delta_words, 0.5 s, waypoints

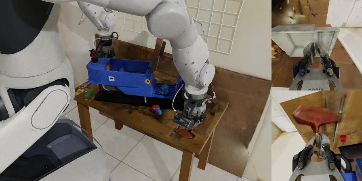R 234 666 752, 7 100 -3, -73 7 68, 4. L -151 627 1230, 2 100 0, -83 2 55, 8. Camera 684, 0 55 84, 100 0 0

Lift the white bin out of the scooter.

R left 1 down 1 near 4 tipnear 1 close 4 L right 0 tipaway 0 close 8
